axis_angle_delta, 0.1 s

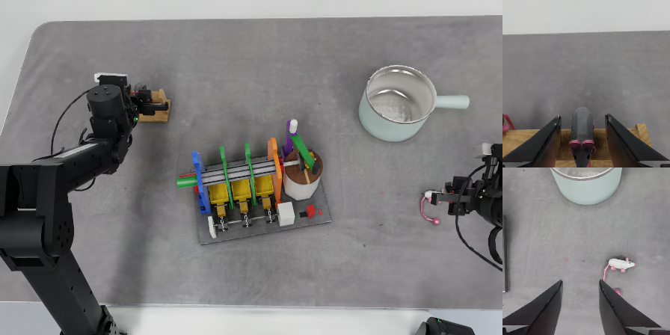R 259 -326 215, 59 11 -80, 2 -99 -12, 27. L 543 300 98, 89 0 -45, -1 -100 -1, 32. Camera -1 2 866, 41 4 -91, 2 -100 -3

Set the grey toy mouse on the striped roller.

right position: 0.0 0.0 0.0; gripper: 2.7
left position: 0.0 0.0 -0.1; rotation: -0.99 -0.10 -0.13 0.4; gripper: 2.7
